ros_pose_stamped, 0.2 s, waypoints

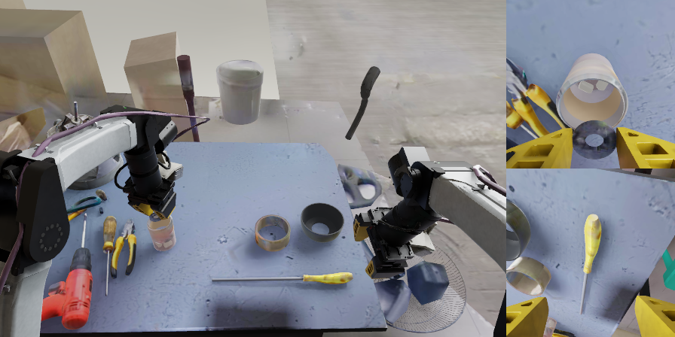R 318 -235 136, 16 31 -94, -95 -22 -23, 60. L 408 208 115, 2 0 -100, -24 -97 0, 29. Camera -118 -51 709, 76 6 -65, 8 -100 0
right_pose: {position: {x: 0.3179, y: -0.2346, z: 0.1364}, orientation: {x: -0.779, y: 0.602, z: 0.032, w: 0.171}}
right_gripper: {position: 0.0597}
left_pose: {position: {x: 0.4076, y: 0.2081, z: 0.1149}, orientation: {x: 0.993, y: -0.119, z: 0.010, w: 0.001}}
left_gripper: {position: 0.0287}

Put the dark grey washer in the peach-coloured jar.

right_pose: {position: {x: 0.3175, y: -0.2347, z: 0.1356}, orientation: {x: -0.781, y: 0.600, z: 0.032, w: 0.170}}
left_pose: {position: {x: 0.4143, y: 0.2079, z: 0.1029}, orientation: {x: 0.992, y: -0.121, z: 0.024, w: 0.002}}
left_gripper: {position: 0.0251}
